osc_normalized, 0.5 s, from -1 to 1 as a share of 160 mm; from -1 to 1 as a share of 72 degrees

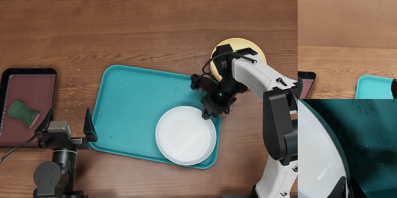R 269 -129 45, -34 31 -89, 57 -68 -46, 6. L 241 249 205, 100 -2 -5, -2 -100 3, 94. Camera 28 32 918, 33 2 -95, -2 -100 -2

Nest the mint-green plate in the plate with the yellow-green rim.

[0.284, -0.627, 0.181, 0.013, 0.023, -0.460, 1.00, 0.000, 0.000, 0.000, 0.000, 0.000, 0.000, -1.00]
